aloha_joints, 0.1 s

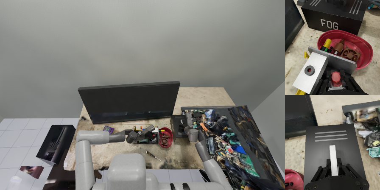R joints 10 70 -8 -104 87 46 -24, 531 -424 135, 77 -1 -64, -2 -100 0, 14. L joints -97 19 115 -99 -101 10 11, 435 -161 105, 34 -75 -57, -91 -41 0, 19. Camera -82 -40 1149, 70 -2 -72, -2 -100 1
[-1.691, 0.338, 2.015, -1.722, -1.762, 0.183, 0.189, 0.27, 0.173, 1.214, -0.140, -1.813, 1.521, 0.801, -0.426, 0.19]

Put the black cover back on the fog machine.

[-1.697, 0.338, 2.014, -1.723, -1.773, 0.197, 0.187, 0.43, 0.173, 1.214, -0.140, -1.813, 1.521, 0.801, -0.426, 0.00]
